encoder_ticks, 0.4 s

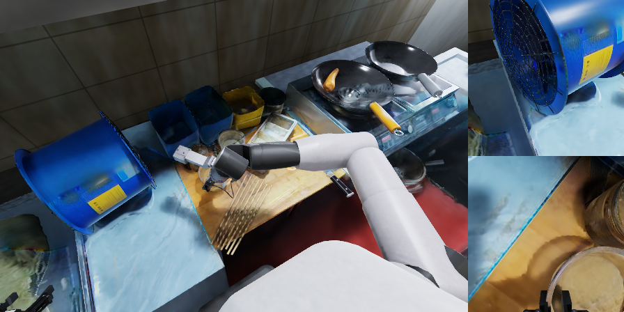R joints 77 33 -87 -97 120 53 -53, 489 -46 62, 39 15 -91, 56 -82 11, 13. L joints 27 41 -56 -119 -17 57 -67, 361 433 184, 73 -30 -61, -36 -93 3, 70. Camera 113 58 746, 51 -29 -81, -49 -87 0
2924,2427,1060,948,3414,2652,1440,13,2356,2519,1408,698,1860,2698,1280,70

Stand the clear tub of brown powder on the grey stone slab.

2926,2425,1060,949,3418,2652,1438,0,2356,2519,1408,698,1860,2698,1280,70
